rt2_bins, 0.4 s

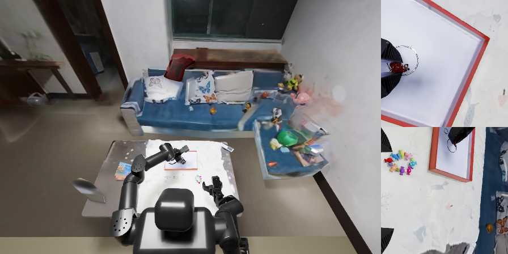R 361 -224 123, 77 14 -62, 17 -99 -1, 94. L 576 -15 33, 17 -37 -91, -91 -42 1, 13. Camera -102 -52 1259, 67 -2 -74, -1 -100 2

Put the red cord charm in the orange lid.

0 129 130 122 122 140 135 38 128 128 128 128 128 128 182
